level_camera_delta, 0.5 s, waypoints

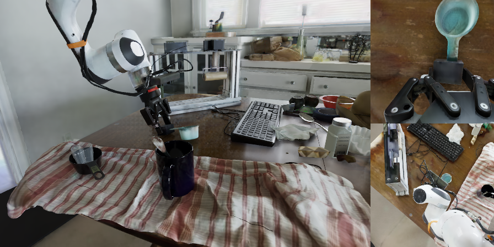R -84 313 750, 35 92 -17, -43 0 -90, 57. Camera 337, -1 37 93, 100 3 0

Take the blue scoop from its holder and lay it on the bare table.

R499499500500499500521
